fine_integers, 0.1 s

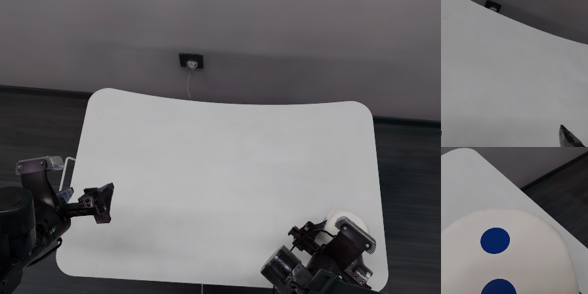R 237 -243 90, 69 -49 -52, -60 -80 -5, 74. L 269 235 214, 72 -28 -64, 2 -91 42, 88. Camera 80 -4 899, 39 1 -92, 6 -100 1
23747,-24312,9012,23865,-8371,13569,7385,26893,23473,21372,25274,2625,10607,8780

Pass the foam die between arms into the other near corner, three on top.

24439,-18361,10986,26924,-6934,13685,3323,27368,20317,20495,24872,3413,5944,8780
